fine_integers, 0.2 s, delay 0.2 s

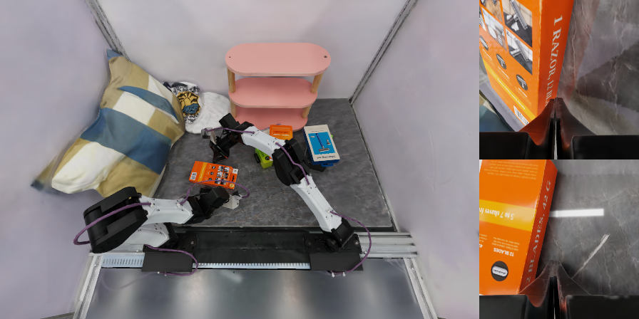R 363 162 19, -22 78 -59, 95 4 -30, 0. L 222 175 23, 73 -9 -68, -68 1 -73, 0. Camera -113 17 855, 50 3 -87, 1 -100 -3
36332,16157,1939,-16703,-15008,-5054,0,22201,17476,2273,-17144,18092,-8419,0

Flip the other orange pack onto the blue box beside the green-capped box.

35163,16036,1867,-16903,-15133,-4873,0,22651,17489,2284,-17152,18069,-8446,0
